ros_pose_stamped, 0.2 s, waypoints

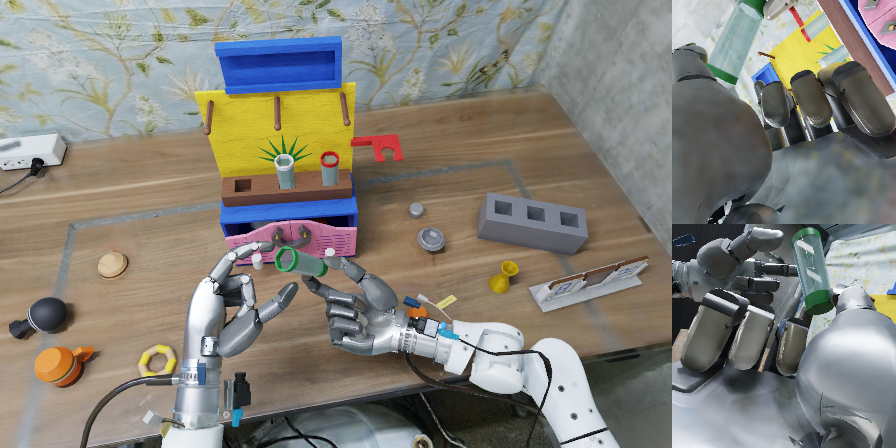R 415 -12 248, 33 54 77, -2 -81 58, 24, tips -52 -143 235, -51 -178 235, -22 -139 139, -2 -145 133, 13 -153 127. L 399 42 285, 29 -95 10, 96 30 0, 57, tips -58 138 219, -59 207 220, -21 150 135, -3 156 125, 14 163 110. Camera 108 26 793, 57 -12 -82, -20 -98 0
right_pose: {position: {x: 0.4151, y: -0.0121, z: 0.2483}, orientation: {x: 0.155, y: 0.299, z: 0.940, w: 0.062}}
right_gripper: {position: 0.0240}
right_thumb: {thumb_x: -0.0516, thumb_y: -0.1433, thumb_z: 0.2345}
right_index: {index_x: -0.0512, index_y: -0.1784, index_z: 0.2354}
right_middle: {middle_x: -0.0216, middle_y: -0.1395, middle_z: 0.1395}
right_ring: {ring_x: -0.0019, ring_y: -0.1447, ring_z: 0.1335}
right_little: {little_x: 0.0127, little_y: -0.1533, little_z: 0.1265}
left_pose: {position: {x: 0.3992, y: 0.0418, z: 0.2854}, orientation: {x: 0.399, y: 0.540, z: -0.439, w: 0.597}}
left_gripper: {position: 0.0565}
left_thumb: {thumb_x: -0.0581, thumb_y: 0.1376, thumb_z: 0.2193}
left_index: {index_x: -0.0592, index_y: 0.2075, index_z: 0.2201}
left_middle: {middle_x: -0.0206, middle_y: 0.1505, middle_z: 0.1353}
left_ring: {ring_x: -0.0029, ring_y: 0.1565, ring_z: 0.1255}
left_little: {little_x: 0.0142, little_y: 0.1634, little_z: 0.1100}

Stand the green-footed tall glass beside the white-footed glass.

right_gripper: {position: 0.0000}
left_pose: {position: {x: 0.4015, y: 0.0327, z: 0.2875}, orientation: {x: 0.398, y: 0.539, z: -0.440, w: 0.598}}
left_gripper: {position: 0.0591}
left_thumb: {thumb_x: -0.0580, thumb_y: 0.1379, thumb_z: 0.2193}
left_index: {index_x: -0.0591, index_y: 0.2070, index_z: 0.2201}
left_ring: {ring_x: -0.0029, ring_y: 0.1564, ring_z: 0.1256}
